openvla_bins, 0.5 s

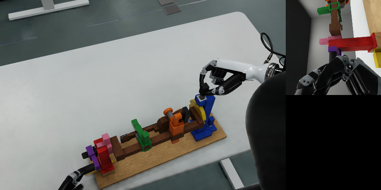R 152 -13 775, -89 46 -1, -39 -74 55, 16, tips -46 126 177, -52 167 196, -52 124 145, -72 130 134, -91 136 124. L -148 186 755, 25 -86 44, -7 44 90, 16, tips 52 116 185, 55 169 196, 55 125 144, 76 130 135, 96 133 126. Camera 858, 0 -58 -82

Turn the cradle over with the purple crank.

128 128 128 128 128 128 0 128 128 128 128 128 128 128 128 128 128 128 128 128 128 128 124 110 122 128 128 128 0 128 128 128 128 128 128 128 128 128 128 128 128 128 128 128
